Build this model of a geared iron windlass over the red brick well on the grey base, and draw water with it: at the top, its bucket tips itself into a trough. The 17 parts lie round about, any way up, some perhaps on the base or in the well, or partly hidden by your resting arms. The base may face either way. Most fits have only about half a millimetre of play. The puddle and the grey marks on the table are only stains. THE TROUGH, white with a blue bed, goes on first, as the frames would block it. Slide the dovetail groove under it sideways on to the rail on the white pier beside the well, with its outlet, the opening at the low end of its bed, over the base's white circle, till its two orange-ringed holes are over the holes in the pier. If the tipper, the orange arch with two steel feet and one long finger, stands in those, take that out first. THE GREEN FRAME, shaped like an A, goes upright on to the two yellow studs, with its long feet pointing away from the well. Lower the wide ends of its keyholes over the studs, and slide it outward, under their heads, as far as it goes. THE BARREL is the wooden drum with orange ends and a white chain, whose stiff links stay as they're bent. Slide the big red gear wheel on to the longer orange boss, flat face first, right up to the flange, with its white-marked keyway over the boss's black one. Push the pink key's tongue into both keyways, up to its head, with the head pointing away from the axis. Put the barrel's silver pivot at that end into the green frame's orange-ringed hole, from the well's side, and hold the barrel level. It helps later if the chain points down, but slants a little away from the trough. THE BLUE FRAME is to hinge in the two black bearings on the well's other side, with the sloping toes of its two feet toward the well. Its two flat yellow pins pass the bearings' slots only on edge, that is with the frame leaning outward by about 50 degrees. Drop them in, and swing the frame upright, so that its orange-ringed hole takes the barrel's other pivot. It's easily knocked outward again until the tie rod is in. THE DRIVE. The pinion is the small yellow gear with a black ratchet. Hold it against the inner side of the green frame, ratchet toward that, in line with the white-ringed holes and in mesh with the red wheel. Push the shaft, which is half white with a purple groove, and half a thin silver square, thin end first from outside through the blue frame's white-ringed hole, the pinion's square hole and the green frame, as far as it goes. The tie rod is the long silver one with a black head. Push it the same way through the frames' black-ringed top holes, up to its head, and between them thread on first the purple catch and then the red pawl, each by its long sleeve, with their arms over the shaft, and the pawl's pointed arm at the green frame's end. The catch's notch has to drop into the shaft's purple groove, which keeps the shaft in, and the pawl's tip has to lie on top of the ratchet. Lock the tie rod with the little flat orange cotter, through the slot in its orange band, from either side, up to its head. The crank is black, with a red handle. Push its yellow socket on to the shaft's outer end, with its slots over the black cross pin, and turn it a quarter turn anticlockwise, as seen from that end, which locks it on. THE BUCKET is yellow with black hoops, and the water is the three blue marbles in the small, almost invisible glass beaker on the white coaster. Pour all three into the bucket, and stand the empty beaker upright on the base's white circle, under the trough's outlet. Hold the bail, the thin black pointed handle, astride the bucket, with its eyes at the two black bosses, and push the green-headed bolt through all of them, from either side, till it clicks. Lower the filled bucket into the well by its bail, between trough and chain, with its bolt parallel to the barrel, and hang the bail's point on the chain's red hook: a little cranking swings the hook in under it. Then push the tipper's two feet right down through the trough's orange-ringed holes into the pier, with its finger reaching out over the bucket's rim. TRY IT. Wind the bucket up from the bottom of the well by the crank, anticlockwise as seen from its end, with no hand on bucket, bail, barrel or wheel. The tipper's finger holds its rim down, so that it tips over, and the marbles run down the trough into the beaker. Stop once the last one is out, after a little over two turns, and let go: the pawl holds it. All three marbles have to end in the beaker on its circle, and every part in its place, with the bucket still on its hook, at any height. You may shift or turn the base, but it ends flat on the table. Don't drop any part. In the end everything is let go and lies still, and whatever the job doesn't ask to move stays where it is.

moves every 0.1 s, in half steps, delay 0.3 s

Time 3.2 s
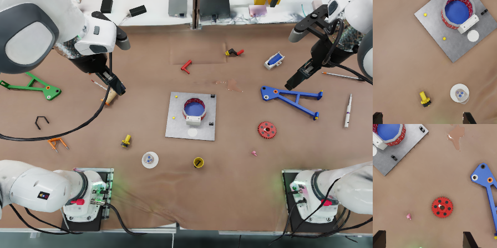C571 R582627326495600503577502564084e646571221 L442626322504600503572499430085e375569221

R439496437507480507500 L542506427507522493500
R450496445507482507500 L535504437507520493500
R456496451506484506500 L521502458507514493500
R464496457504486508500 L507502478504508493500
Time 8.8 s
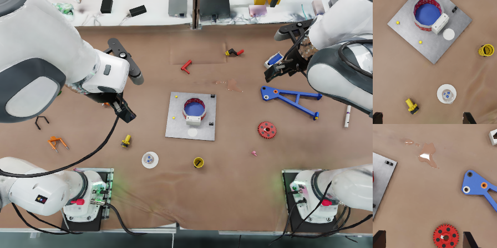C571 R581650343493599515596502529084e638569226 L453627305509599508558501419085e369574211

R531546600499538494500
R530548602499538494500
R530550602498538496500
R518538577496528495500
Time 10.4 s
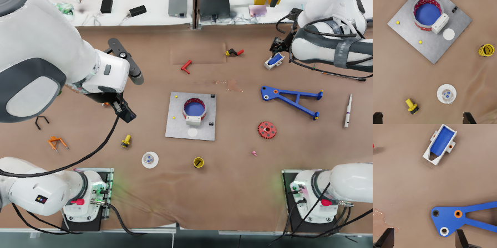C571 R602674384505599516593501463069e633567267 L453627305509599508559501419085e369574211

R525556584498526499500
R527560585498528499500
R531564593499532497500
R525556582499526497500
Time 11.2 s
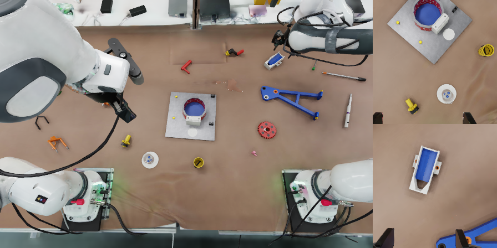C571 R611686401509599513579501439069e636574288 L453627305509599508559501419085e369574211

R519568573499524497500
R517568569499522497500
R517564564501520496500
R515560560501518496500
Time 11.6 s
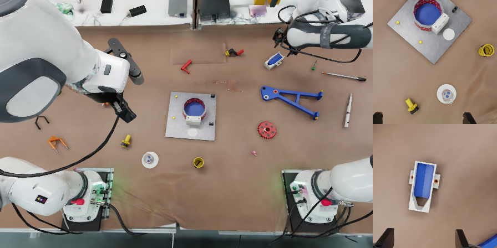C571 R616694410510599512570501429069e637579297 L453627305509599508559501419085e369574211

R512558551499514494500
R507552541499510494500
R505548532499506494500
R504544527501506496500
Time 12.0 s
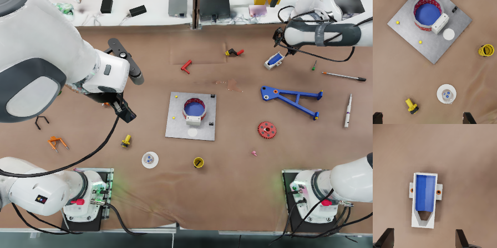C571 R619700415511599511564501423069e637584303 L453627305509599508559501419085e369574211

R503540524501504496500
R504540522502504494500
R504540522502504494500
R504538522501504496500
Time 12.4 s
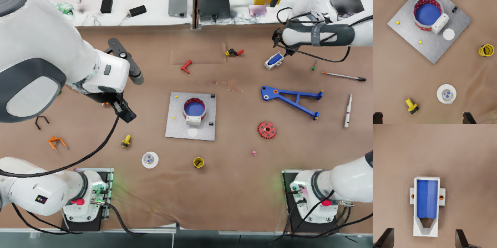C571 R620705419511599510561501421069e637587307 L453627305509599508559501419085e369574211

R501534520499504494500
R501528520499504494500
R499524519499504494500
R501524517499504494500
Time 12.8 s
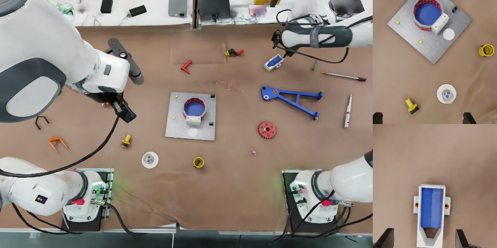C571 R620707419511599510561501421069e637588308 L453627305509599508559501419085e369574211

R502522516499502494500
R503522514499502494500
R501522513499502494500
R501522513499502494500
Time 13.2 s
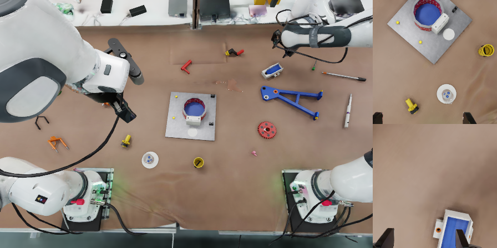C571 R620708420511599510561501421069e637589309 L453627305509599508559501419085e369574211

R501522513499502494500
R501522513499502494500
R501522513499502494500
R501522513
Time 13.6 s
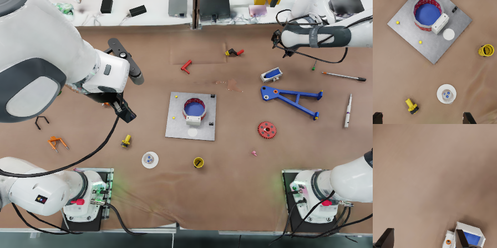C571 R620708420511599510561501421069e637589309 L453627305509599508559501419085e369574211

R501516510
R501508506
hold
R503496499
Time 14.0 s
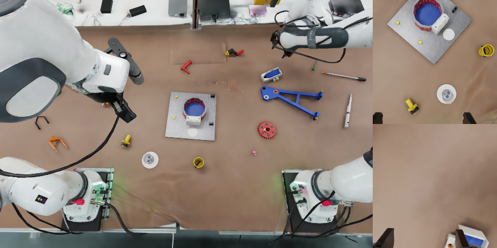C571 R620709421513599511560501420069e637590310 L453627305509599508559501419085e369574211

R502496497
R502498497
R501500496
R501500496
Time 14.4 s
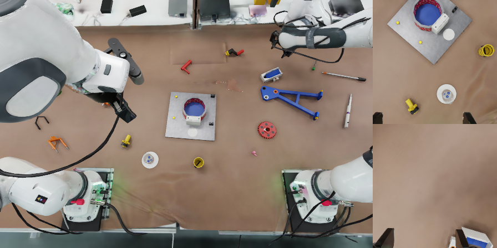C571 R620711422513599511560501420069e637592312 L453627305509599508559501419085e369574211

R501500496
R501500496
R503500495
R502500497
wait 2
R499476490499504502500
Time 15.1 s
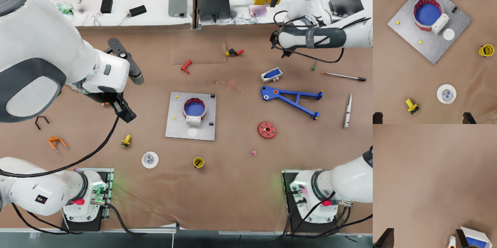C571 R620710422514599510560500420069e637592312 L453627305509599508559501419085e369574211

R501454481497506505500
R496428452493516514500
R490408421487524523500
R486418395484530530500
R487436378482532534500
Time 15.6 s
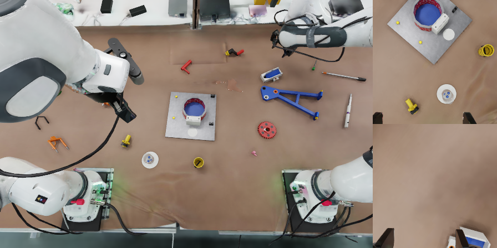C571 R621710422514599510559499419069e637592311 L453627305509599508559501419085e369574211

R494464395487524527500
R495502407490518522500
R493530423492514519500
R488542435493512517500
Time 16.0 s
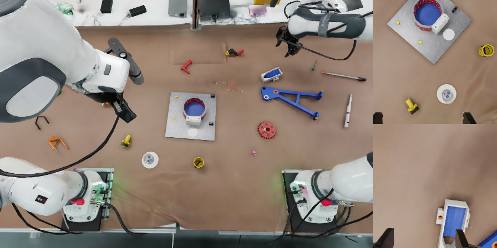C571 R619699414504600502547500412069e638585305 L453627305509599508559501419085e369574211

R489536452497508515500
R490530469502506511500
R489524481503504509500
R490522486503504509500
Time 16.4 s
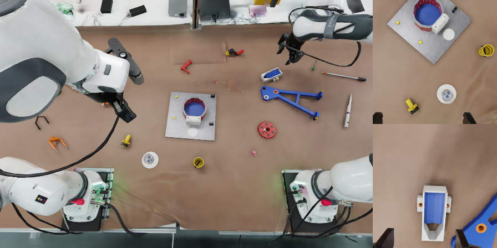C571 R619702402496600495539497408069e640582300 L453627305509599508559501419085e369574211

R491522489503504509500
R490522493504504508500
R492524494504504508500
R492524494504504508500
